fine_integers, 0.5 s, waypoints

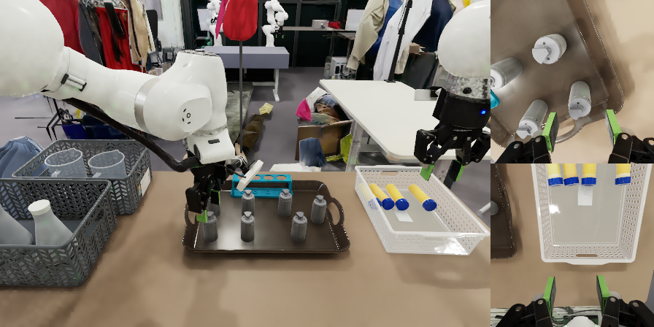R 498 -400 207, -1 1 -100, -1 -100 -1, 54. L 516 85 96, 0 1 -100, -94 34 1, 60. Camera -17 0 532, 86 0 -51, 1 -100 0
49780,-40023,20721,-31343,110,114,5419,51650,8517,9596,-18018,25719,156,5962

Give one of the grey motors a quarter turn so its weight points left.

49802,-40015,20761,-31343,130,140,5401,51731,8556,6235,-18020,25702,-46,5904
